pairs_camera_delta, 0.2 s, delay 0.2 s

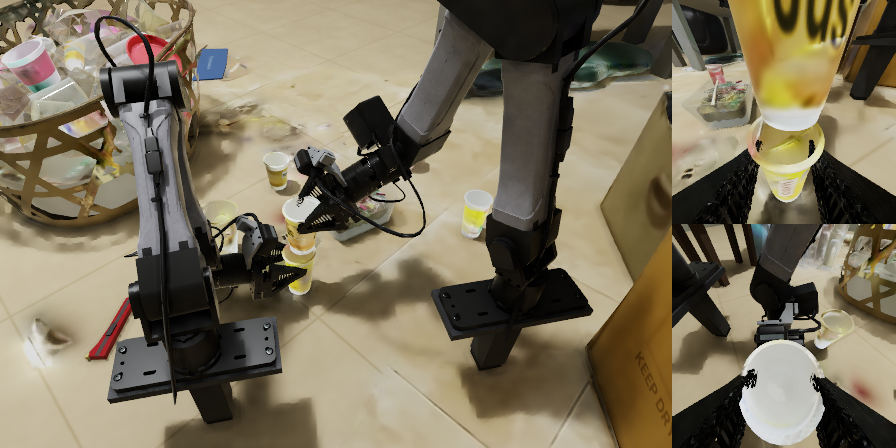R -58 -12 743, -84 51 19, -25 -67 70, 54. L -72 70 814, 93 -9 36, 33 65 -69, 50. Camera 679, 0 -73 -69

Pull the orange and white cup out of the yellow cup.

R: position x=+55 y=+4 z=-6 rotation rx=+0.0 ry=+0.5 rz=-0.2 grip=-1 | L: position x=+0 y=+0 z=+0 grip=-2
